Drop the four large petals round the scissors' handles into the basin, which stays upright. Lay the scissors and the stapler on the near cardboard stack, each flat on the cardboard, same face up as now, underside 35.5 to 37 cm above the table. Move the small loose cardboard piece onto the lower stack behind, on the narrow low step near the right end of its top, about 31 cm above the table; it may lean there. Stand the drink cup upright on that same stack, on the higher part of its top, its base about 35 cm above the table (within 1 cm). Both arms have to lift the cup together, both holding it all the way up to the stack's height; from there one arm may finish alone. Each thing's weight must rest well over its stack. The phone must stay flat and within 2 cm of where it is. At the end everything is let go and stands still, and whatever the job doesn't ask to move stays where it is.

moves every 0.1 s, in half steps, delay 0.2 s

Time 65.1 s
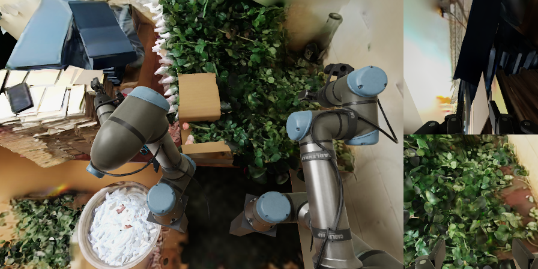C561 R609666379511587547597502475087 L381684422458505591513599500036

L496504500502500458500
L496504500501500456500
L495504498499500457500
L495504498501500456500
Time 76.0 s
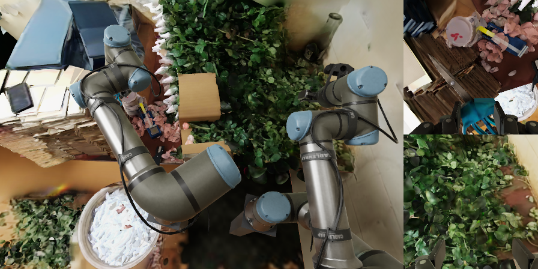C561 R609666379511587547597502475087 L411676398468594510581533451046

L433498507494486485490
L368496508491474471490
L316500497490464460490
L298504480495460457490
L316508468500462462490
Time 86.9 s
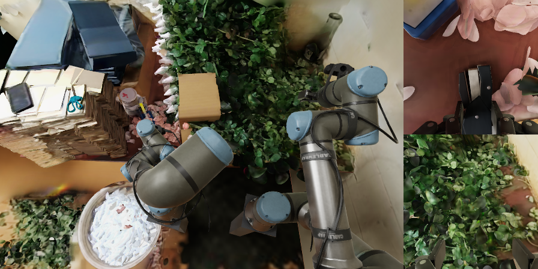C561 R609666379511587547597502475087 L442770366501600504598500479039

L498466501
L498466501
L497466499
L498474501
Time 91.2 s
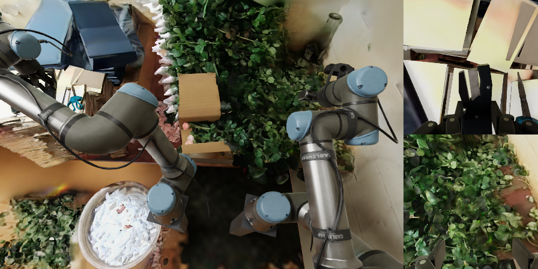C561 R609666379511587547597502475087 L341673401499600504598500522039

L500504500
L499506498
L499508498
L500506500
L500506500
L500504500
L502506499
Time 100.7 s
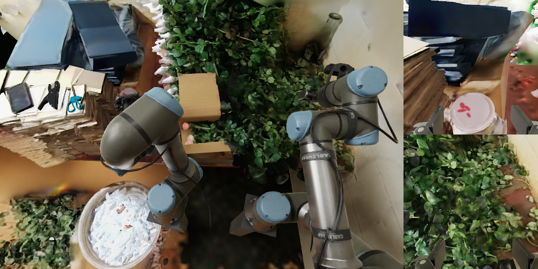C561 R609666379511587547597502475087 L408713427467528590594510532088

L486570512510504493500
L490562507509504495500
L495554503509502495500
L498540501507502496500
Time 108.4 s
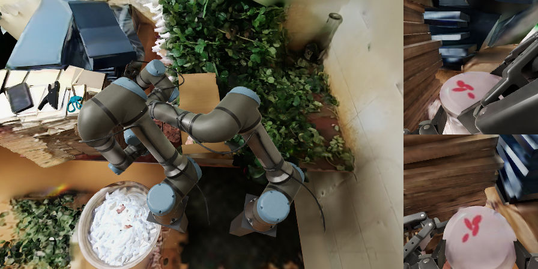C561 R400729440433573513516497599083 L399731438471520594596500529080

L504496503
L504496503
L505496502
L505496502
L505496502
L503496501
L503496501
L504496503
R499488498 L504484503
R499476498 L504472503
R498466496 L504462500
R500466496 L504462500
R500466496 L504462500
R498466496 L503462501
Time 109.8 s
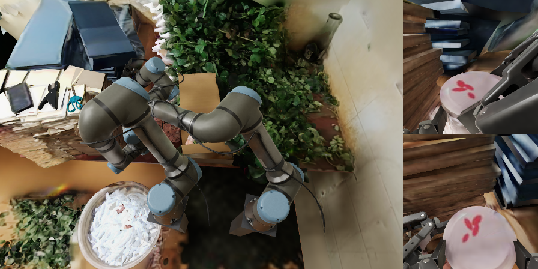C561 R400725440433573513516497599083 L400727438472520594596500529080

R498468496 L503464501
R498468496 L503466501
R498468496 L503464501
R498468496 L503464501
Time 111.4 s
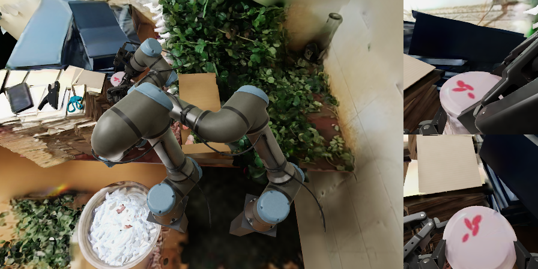C561 R400701440433573513516497599083 L400703438471520594596500529080

R503466496 L507462501
R503468496 L505464502
R504468495 L508464502
R504468495 L510464501
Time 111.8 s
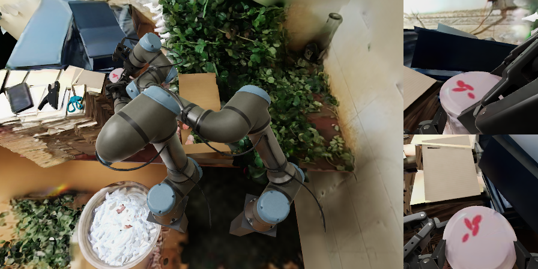C561 R401696439433573513516497599083 L401697438471520594596500529080

R506466494 L512464500
R506468494 L510464501
R506466494 L512462500
R506466494 L512462500
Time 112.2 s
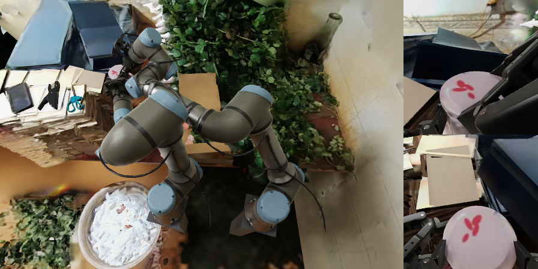C561 R402690439433573513516497599083 L402692438471520594596500529080

R506466494 L511462499
R504470495 L510466501
R506470494 L510466501
R509468495 L512464500
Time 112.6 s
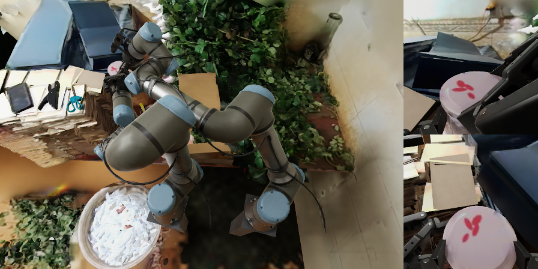C561 R404684439433573513516497599083 L403686438471520594596500529080

R510466493 L513462500
R508466493 L513462500
R508468493 L513464500
R508468493 L513464500
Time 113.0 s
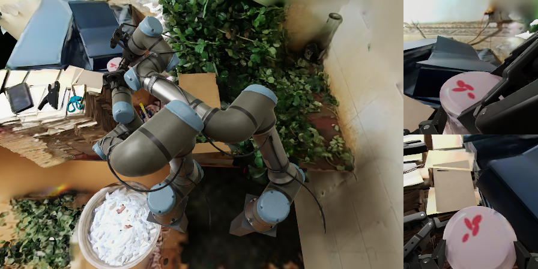C561 R405679439433573514516497599083 L405680437472520594596500529080

R508468493 L513464500
R509468495 L514464501
R508468493 L513464500
R508468493 L513464500
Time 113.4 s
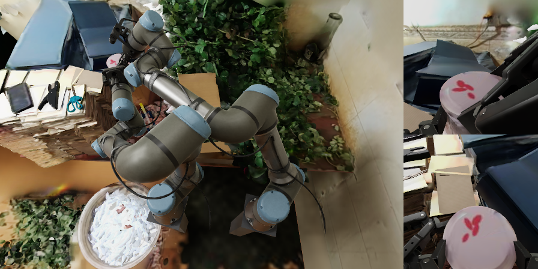C561 R407673439433573514516497599083 L406675437471520594596500529080

R508468493 L513464500
R509466495 L514462501
R511466494 L514462501
R508466493 L513462500
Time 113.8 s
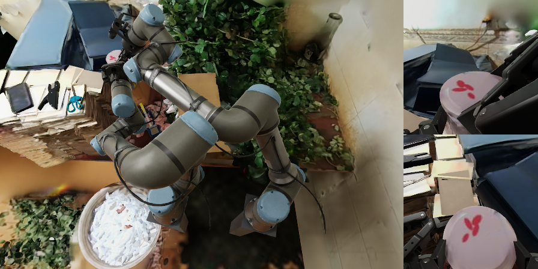C561 R409668438433573514516497599083 L408669437471520594596500529080

R508468493 L513464500
R508470493 L513466500
R510468493 L513464500
R508468493 L513464500
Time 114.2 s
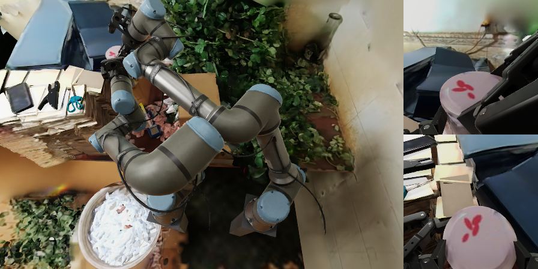C561 R410662438433573514516497599083 L410664437471520594596500529080

R508466493 L513462500
R508468493 L513464500
R508468493 L513464500
R510468493 L513464500
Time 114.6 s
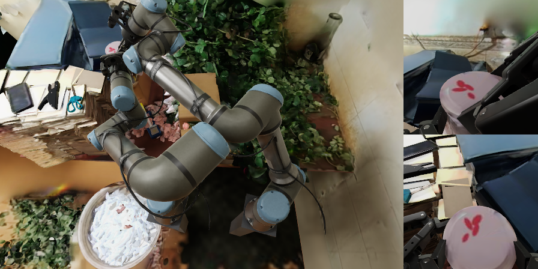C561 R412656438433573514516497599083 L412658436471520594596500529080

R510466493 L513462500
R508470493 L513466500
R508468493 L513464500
R508472493 L512468500
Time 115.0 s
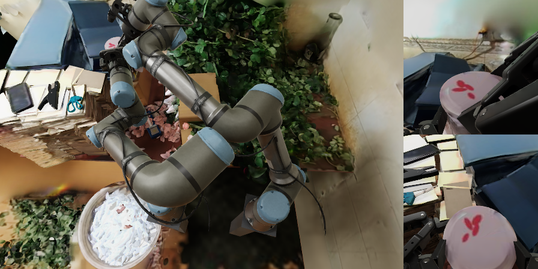C561 R414650438433573514516496599083 L414652436472519594596500529080

R508470493 L512466500
R507470492 L512466500
R507470492 L511466499
R507470492 L511466499
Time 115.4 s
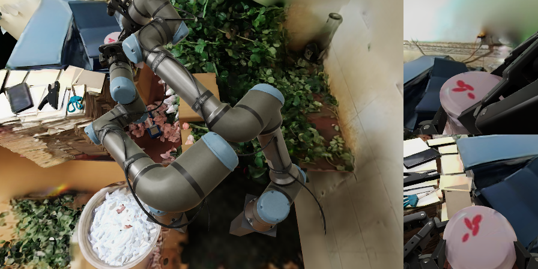C561 R416645437433573514516496599083 L416646436472519594596500529080

R507470492 L512466500
R508472493 L512468500
R503484494 L509480500
R499496494 L504490500
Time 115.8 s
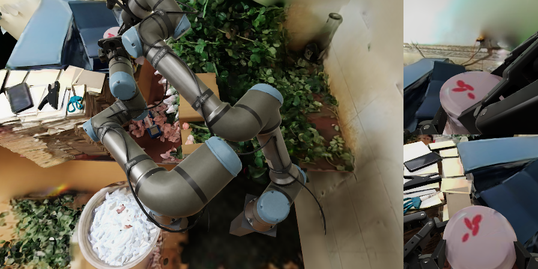C561 R418639437433573514516496599083 L417641435472519594596500529080

R497502495
R497502495
R497502495
R497502495
R497502495
R497502495
R497502495
R497502495
R497502495
R497502495
R497502495
R497502495500500500514
R497502495500500500505
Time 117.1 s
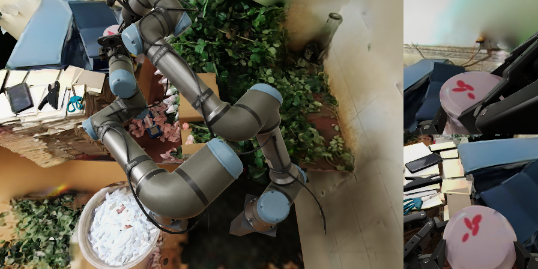C561 R418637437433573514516496599083 L418639435472519594596500529080

R497502495500500500505 L503496501
R497500495
hold
hold
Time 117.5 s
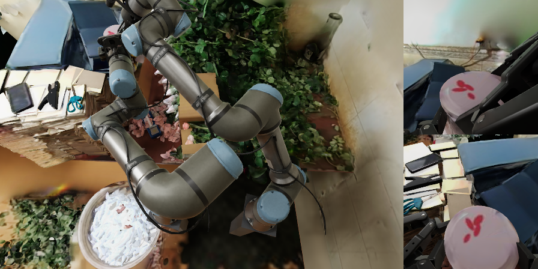C561 R418638437433573514517496599088 L418639435472519594596500529080

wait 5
R506490494
R515482494
R523474492
R525468491
R525466491
R524466494
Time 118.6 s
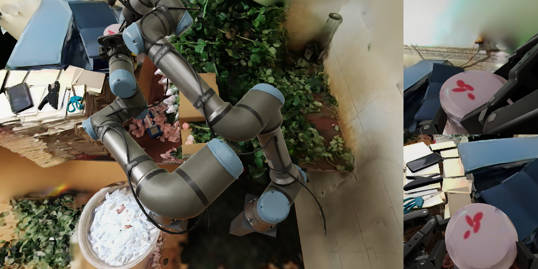C561 R420636436434573514517496599087 L418638435472519594596500528081

R524468494
R523474497
R515484499
R507490501
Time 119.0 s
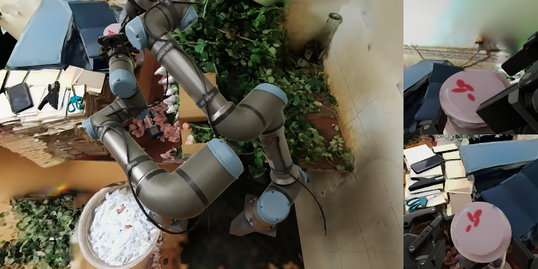C561 R424631435433573514516496599087 L418638435472519594596500529080

R503496501
hold
R502502504
hold
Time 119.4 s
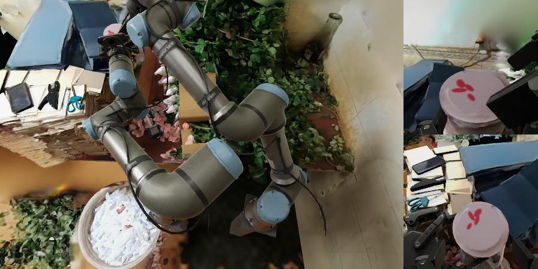C561 R425629434433573514516496599087 L418639435472519594596500529080

hold
hold
hold
R512500505
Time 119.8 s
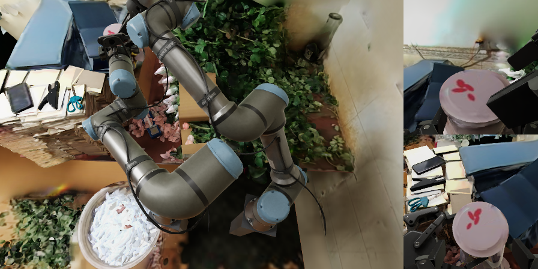C561 R425629435433573514516496599087 L418639435472519594596500529080

R539496513497508499500
R582488526495518496500
R631478536494530494500
R674478540494538494500
R713482536492546493500
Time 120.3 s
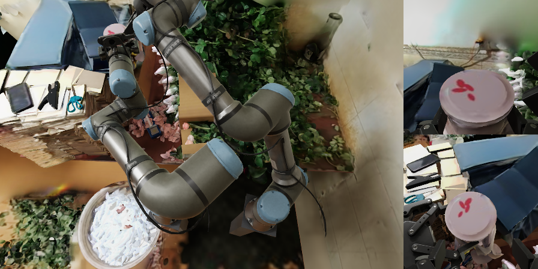C561 R434628438435574517523498597087 L418639435472519594596500529080

R746484526490554494500
R771492508490560494500
R789504484490564494500
R799516460490568494500
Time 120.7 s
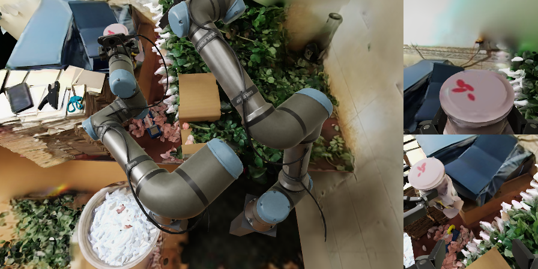C561 R474626444446578530551502586087 L418639435472519594596500529080

R803530433490570494500
R797546407490570494500
R785560384491570496500
R765572367491570496500
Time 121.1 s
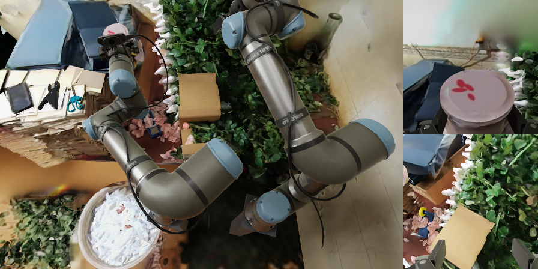C561 R528630436465583544582504557087 L418639435472519594596500529080

R740582356494568497500
R712590350494564497500
R683594351496558497500
R652592361496552497500
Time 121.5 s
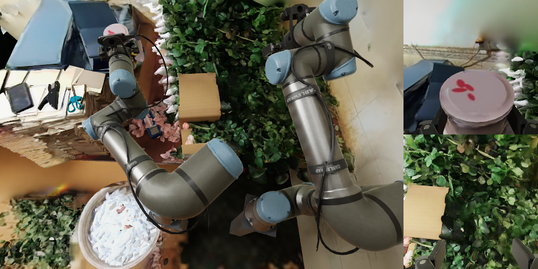C561 R575644412488586549599504517087 L418639435472519594596500529080

R624584376498544496500
R596572396499538498500
R567554423499528498500
R539534451500518500500
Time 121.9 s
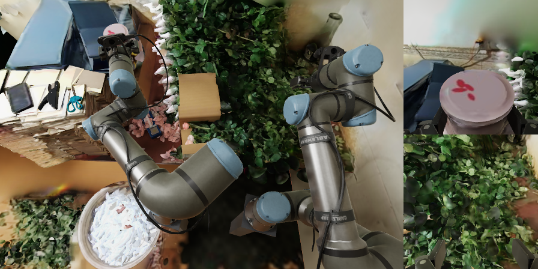C561 R602660387506587548599502485087 L418639435472519594596500529080

R516514480500506500500
R505504493
hold
hold
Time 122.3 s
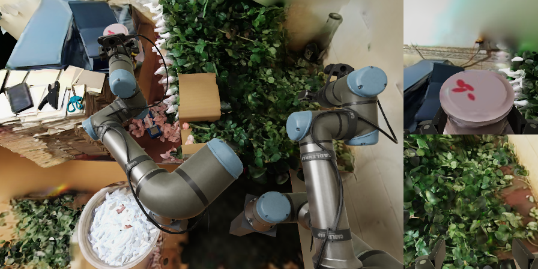C561 R609666379511587547597502475087 L418639435472519594596500529080

hold
L466492505499496503490
L374468511495484512490
L253438507492472523490
L302450501494478519490
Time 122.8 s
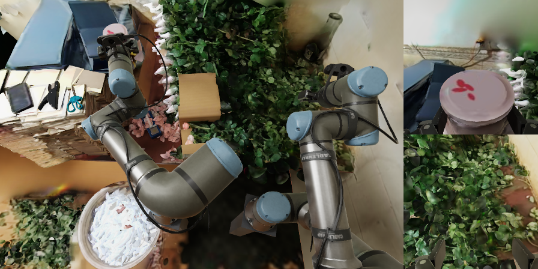C561 R609666379511587547597502475087 L414638436470519594595501530080

L263450479492474523490
L233450452488470525490
L258454452489472522490
L310472444490480515490
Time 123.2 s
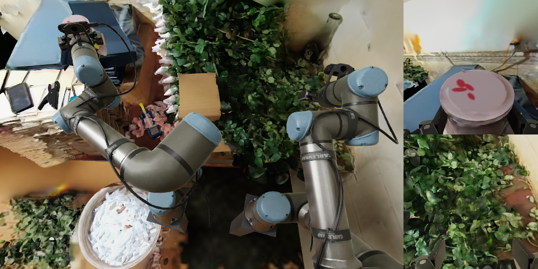C561 R609666379511587548597502475087 L374628435453518586588516544080

L374482457494486510490
L389480460496488509490
L474496489
hold
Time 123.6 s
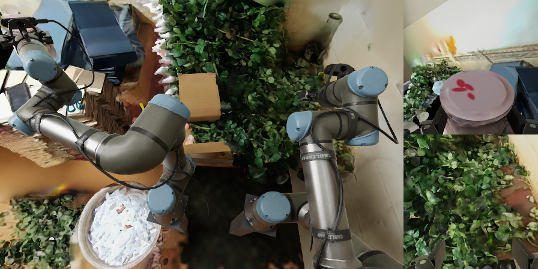C561 R609666379511587548597502475087 L338623425440518578579527555080

hold
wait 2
L460540510503504485490
L386622525515510456490
L357660526519512442490
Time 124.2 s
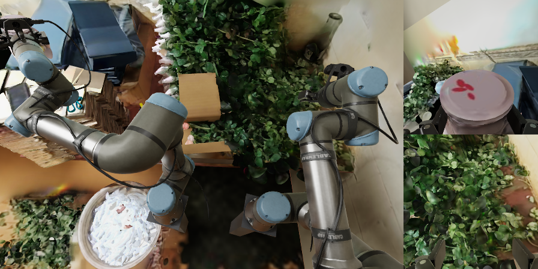C561 R609666379511587548597502475087 L336623425440518578579527555080

L406608512514508463490
L474532503503504489490
hold
hold
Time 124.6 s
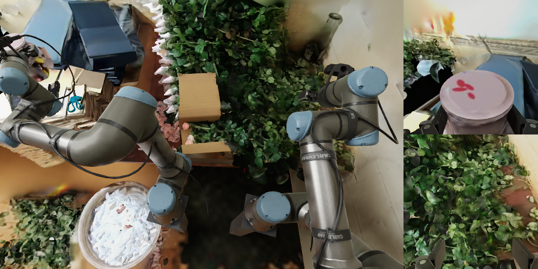C561 R609666379511587548597502475087 L317643428450525583586501551080

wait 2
L500500500
L500502500
L501504502
L501506502
L501510502
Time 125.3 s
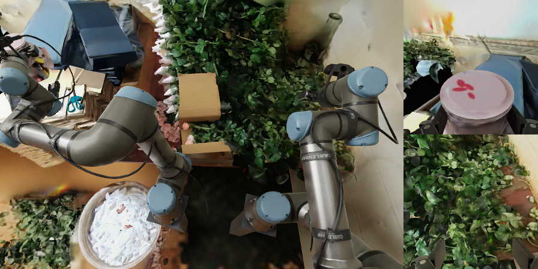C561 R609666379511587548597502475087 L317644428450526583586501551080

L499510503
L499510503
L499510503
L501508502
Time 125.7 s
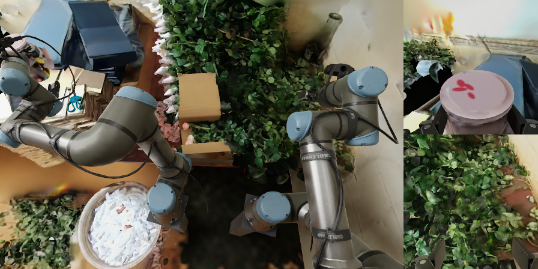C561 R609666379511587548597502475087 L317644428450525583586502551080

L499510503
L499510503
L499510503
L501508502
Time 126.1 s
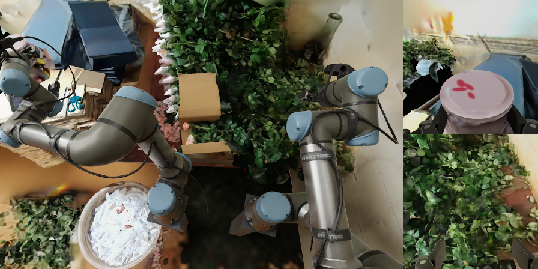C561 R609666379511587548597502475087 L317645429450525583586502551080

L501506502
L501506502
L500504500
L500504500
hold
L500502500500500500514
L500502500500500500508
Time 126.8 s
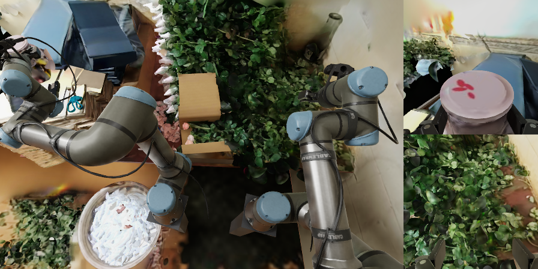C561 R609666379511587548597502475087 L317646429450525583586502551080

L498502501500500500508
hold
hold
hold
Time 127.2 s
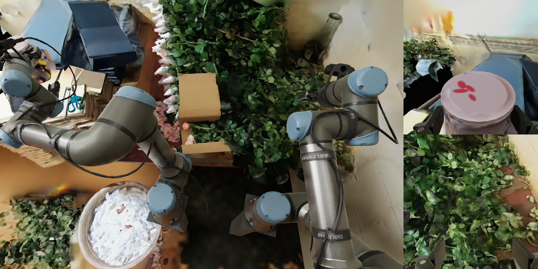C561 R609666379511587548597502475087 L317646429450525583586502551088

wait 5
L506496490
L512494480
L517492473
L516490475
L513490477
L512492480
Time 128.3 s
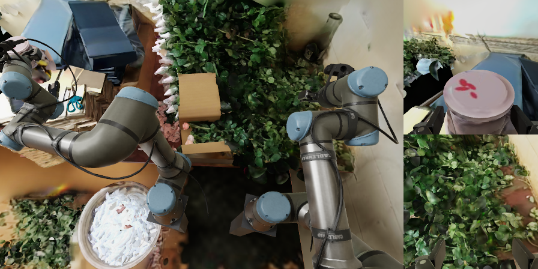C561 R609666379511587548597502475087 L319646426450526583586501551088

L510492481
L511492483
L509492484
L508494486
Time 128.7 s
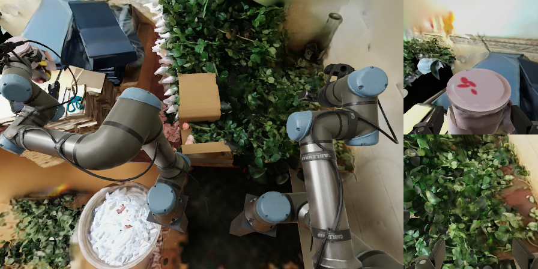C561 R609666379511587548597502475087 L321645423450526583586501551088

L508494486
L508496489
L506496490
L505486493
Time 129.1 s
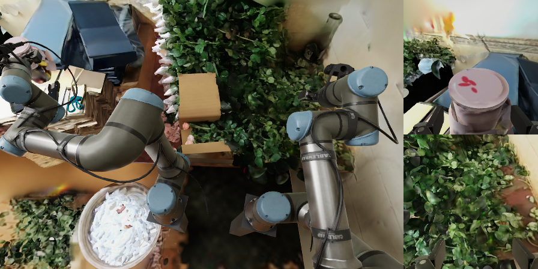C561 R609666379511587548597502475087 L322644421450526583586501551088

L508474489
L508468489
L506478490
L502488495
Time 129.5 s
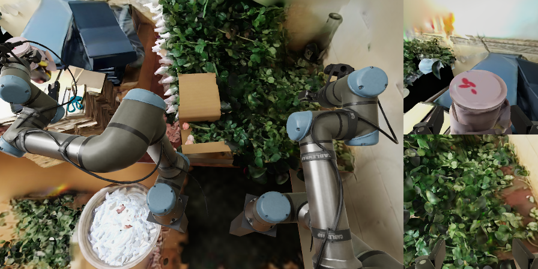C561 R609666379511587548597502475087 L323642419451526583586501551088

L501496497
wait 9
L499500498
L496500493497498499500
L492502486492498498500
L489502479486498496500
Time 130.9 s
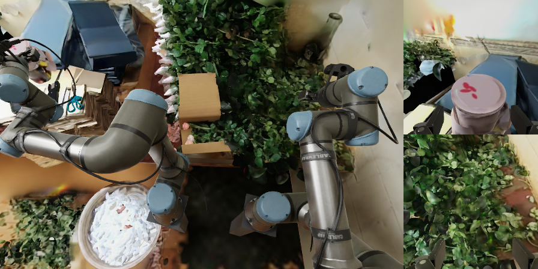C561 R609666379511587548597502475087 L323640418450526583586502551088

L487502473484498495500
L488502466481498494500
L489504458478500494500
L494504451476500493500
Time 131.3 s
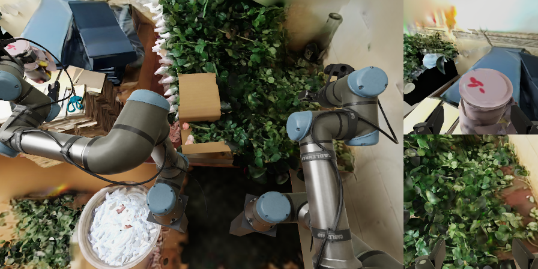C561 R609666379511587548597502475087 L322640414450534580585504552088

L501506447473502492500
L510508442472502490500
L517508439472506490500
L526508436471506488500
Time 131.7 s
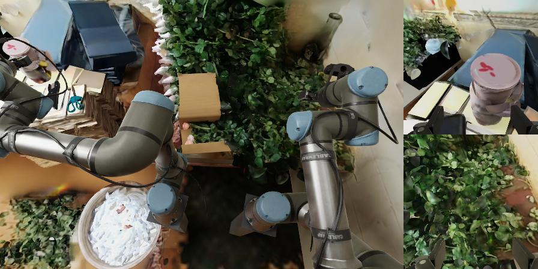C561 R609666379511587548597502475087 L321642405453548574586507550088

L537506434471510488500
L546506434472510486500
L555506434474512487500
L561504437476512486500
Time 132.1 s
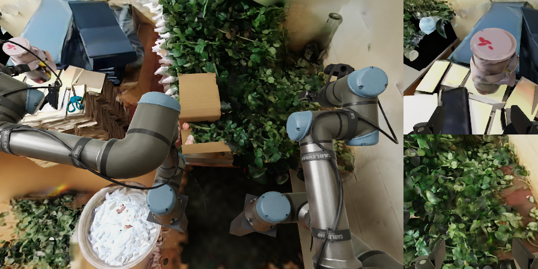C561 R609666379511587548597502475087 L326643394460565565589509545088

L566502441479514486500
L569500447481514485500
L569500451483514486500
L566498457486512487500
